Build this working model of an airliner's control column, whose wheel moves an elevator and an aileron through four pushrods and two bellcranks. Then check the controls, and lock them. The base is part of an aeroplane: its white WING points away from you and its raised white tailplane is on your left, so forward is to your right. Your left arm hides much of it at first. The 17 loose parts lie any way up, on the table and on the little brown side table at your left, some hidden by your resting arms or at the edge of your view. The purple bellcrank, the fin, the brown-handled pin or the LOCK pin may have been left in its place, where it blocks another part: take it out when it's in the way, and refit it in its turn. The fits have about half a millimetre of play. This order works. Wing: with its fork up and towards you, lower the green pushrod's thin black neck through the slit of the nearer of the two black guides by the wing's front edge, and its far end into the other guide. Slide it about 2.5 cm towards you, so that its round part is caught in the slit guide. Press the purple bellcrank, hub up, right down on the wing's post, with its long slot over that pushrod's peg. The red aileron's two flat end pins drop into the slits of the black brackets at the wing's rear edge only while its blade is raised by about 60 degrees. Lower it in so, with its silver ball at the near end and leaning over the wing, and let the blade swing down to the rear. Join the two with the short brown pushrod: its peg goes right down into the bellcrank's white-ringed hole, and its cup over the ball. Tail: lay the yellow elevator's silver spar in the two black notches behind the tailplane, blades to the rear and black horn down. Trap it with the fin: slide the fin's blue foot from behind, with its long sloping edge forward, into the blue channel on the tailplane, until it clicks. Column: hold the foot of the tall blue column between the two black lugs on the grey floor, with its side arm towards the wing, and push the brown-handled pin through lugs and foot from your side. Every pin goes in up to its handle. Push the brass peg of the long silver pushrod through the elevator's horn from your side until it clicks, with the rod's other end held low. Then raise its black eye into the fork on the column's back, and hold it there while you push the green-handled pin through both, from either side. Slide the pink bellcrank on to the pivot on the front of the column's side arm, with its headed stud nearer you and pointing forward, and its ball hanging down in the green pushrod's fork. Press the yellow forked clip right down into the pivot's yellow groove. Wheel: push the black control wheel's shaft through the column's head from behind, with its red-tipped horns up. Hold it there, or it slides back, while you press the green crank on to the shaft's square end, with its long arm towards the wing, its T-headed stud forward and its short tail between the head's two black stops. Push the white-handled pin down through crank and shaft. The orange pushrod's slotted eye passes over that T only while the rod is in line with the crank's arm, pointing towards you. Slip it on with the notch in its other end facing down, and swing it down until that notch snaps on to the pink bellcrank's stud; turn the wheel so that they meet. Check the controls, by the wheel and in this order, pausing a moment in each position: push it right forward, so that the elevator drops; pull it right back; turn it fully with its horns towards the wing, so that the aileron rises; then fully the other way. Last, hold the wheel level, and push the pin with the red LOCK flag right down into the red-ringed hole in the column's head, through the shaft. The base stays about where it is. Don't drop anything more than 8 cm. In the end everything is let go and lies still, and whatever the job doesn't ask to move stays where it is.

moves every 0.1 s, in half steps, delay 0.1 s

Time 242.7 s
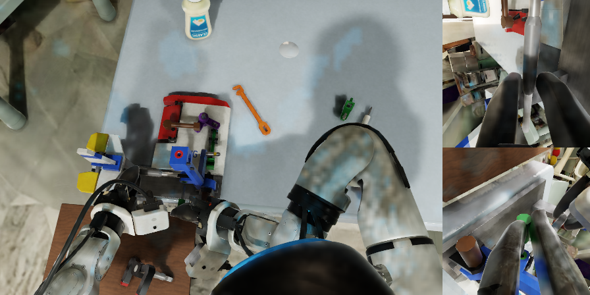C568 R482648277427559533439421505011e542601287 L462649301520548586501587451011e438607219

R501500503
R500502506498498499490
R501502509
R501500511
R500500506
R502500507
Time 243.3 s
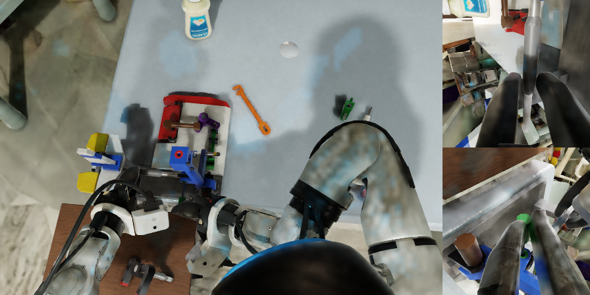C568 R482648278426560532438421505011e543600287 L462649301520548586501587451011e438607219

R502500507
R501500509
R499500508
R501500509
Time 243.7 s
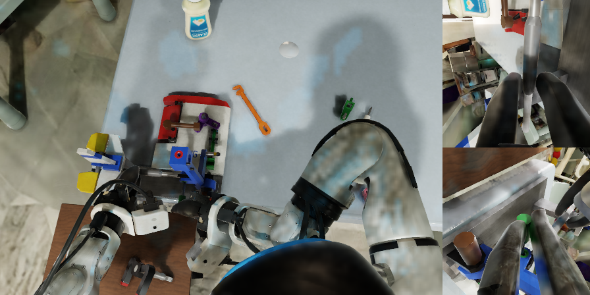C568 R482648279426560532438421505011e543600287 L462649301520548586501587451011e438607219

R501498509
R503500509
R503500509
R504500508
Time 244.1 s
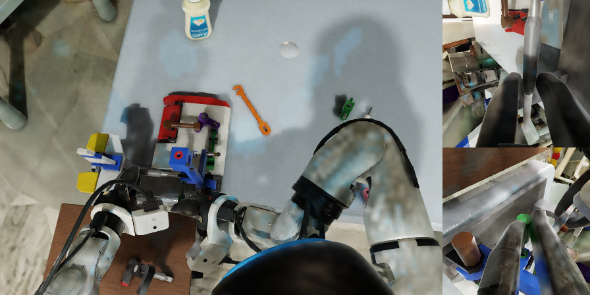C568 R482648279426560531439421505011e544599287 L462649301520548586501587451011e438607219

R504500508
R502500507
R502500507
R502500507
R502500507
R503500505
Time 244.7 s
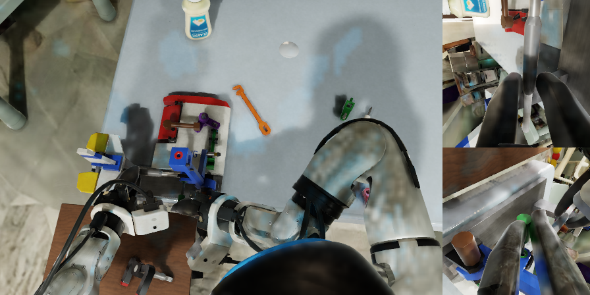C568 R482648280426559531439421505011e544599287 L462649301520548586501587451011e438607219

hold
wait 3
R501500496
R503498497
R503498497
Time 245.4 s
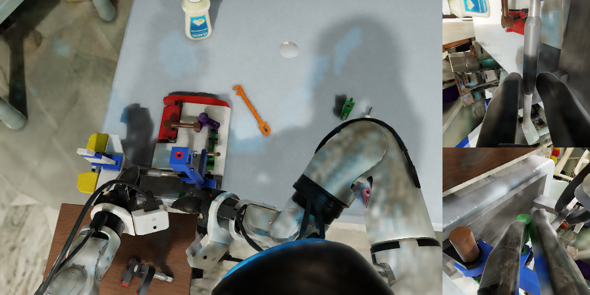C568 R482648280426559532439421505011e544599287 L462649301520548586501587451011e438607219

R503496497
R503496497 L501502498
R505496497
R503496497
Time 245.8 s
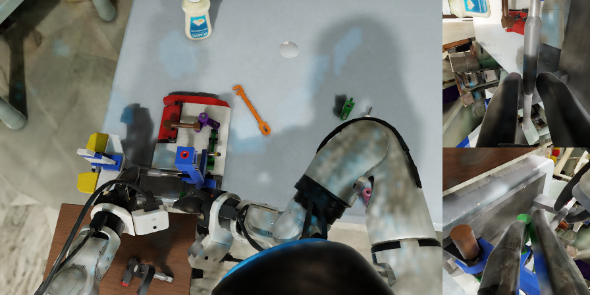C568 R483647280426559533439421505011e545599287 L462649301520548586501587451011e438607219

R503496497
R503498499
hold
hold
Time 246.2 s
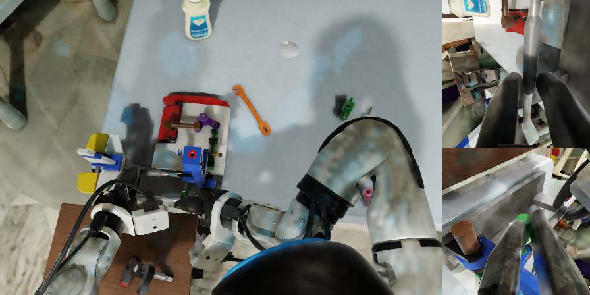C568 R483646280426559533439421505011e545598288 L462649301520548586502587451011e438607219

hold
L503502499501500503490
L504504499501500504490
L504502499
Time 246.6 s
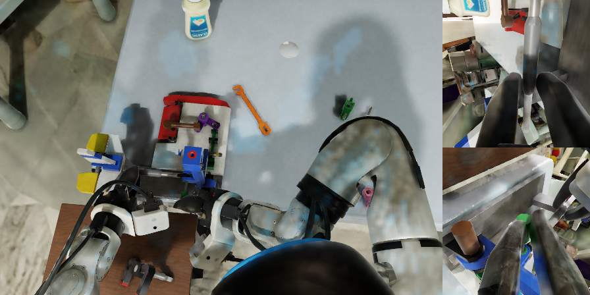C568 R483646280426559532439421505011e545598288 L462649301519548586501587451011e438607219

L504502499
L504500499
hold
hold
